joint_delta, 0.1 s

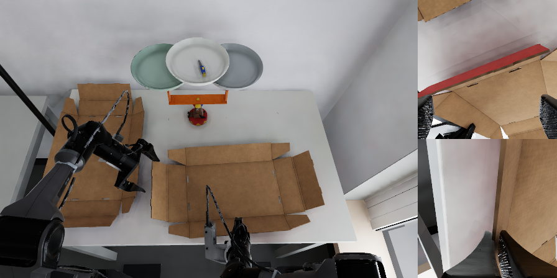R joints 87 92 -32 -46 56 30, 136 -122 34, 59 -20 -78, 80 7 59, 9. L joints -6 92 -65 -33 70 -61, 280 155 123, -9 -49 -87, 94 -34 9, 94. Camera -3 1 850, 48 -3 -87, 1 -100 3

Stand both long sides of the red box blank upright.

R493500500501494500491
